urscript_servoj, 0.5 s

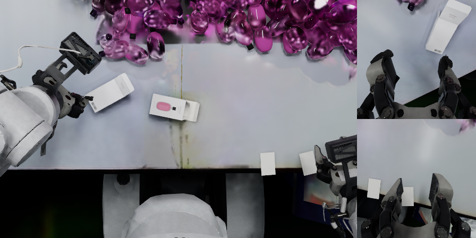R joints -146 -89 121 -141 -68 -31 43, 176 -322 85, 58 14 -80, 25 -97 1, 48. L joints 73 -39 -60 -127 46 2 -87, 311 224 118, 21 -9 -97, -69 -72 -9, 71. Camera 328 -5 863, -12 1 -99, -1 -100 -1
servoj([-2.5498, -1.5460, 2.1186, -2.4695, -1.1865, -0.5379, 0.7555]) # right
rq_move(153) # right
servoj([1.2760, -0.6866, -1.0406, -2.2251, 0.8044, 0.0325, -1.5159]) # left
rq_move(104) # left

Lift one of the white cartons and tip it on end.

servoj([-2.6087, -1.5651, 2.0421, -2.4799, -1.2675, -0.4999, 0.8677]) # right
servoj([0.6566, -0.6994, -0.3537, -2.0684, 0.6277, 0.1833, -1.5302]) # left
rq_move(107) # left
